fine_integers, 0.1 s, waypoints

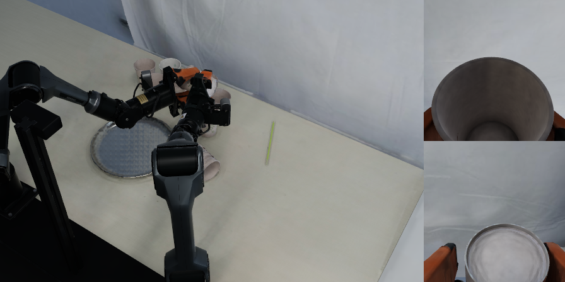R 435 -73 268, 96 28 -5, -4 -3 -100, 68. L 432 -33 264, 89 -45 7, -7 3 100, 66. Camera -496 -666 1215, 59 36 -72, 53 -85 0
43514,-7259,26828,-13796,10148,-9905,6778,43175,-3293,26378,13367,8098,8839,6585

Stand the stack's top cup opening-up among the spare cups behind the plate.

43236,-7259,26803,-13797,10119,-9815,9228,43410,-2949,26758,13308,8091,8928,6018
